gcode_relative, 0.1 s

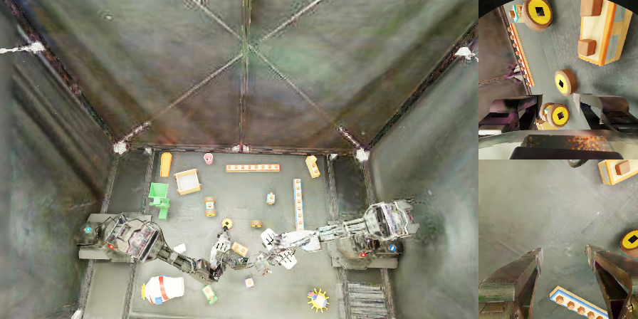R -57 -133 107, -3 10 -99, 76 65 5, 44. L 25 63 56, 83 -17 -53, -48 28 -83, 44. Camera -219 11 1244, 44 0 -90, 3 -100 2

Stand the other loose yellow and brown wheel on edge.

T1 G91 G1 X10.4 Y4.4 Z0.5 A0.2 B0.3 C-4.1 S45.0
T2 G91 G1 X0.0 Y0.0 Z0.0 A0.0 B0.0 C0.0 S44.7
